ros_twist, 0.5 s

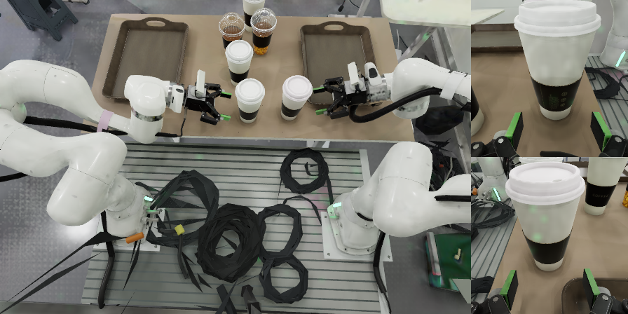R 337 -240 73, -3 93 -37, 100 3 0, 83. L 315 51 58, 0 -95 -32, -100 0 0, 83. Camera -202 17 895, 37 1 -93, 3 -100 0

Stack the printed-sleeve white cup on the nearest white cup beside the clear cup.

right_twist: {linear: {x: -0.008, y: 0.113, z: -0.024}, angular: {x: 0.00, y: 0.00, z: 0.00}}
right_gripper: {position: 0.083}
left_twist: {linear: {x: -0.004, y: -0.109, z: -0.028}, angular: {x: 0.00, y: 0.00, z: 0.00}}
left_gripper: {position: 0.083}
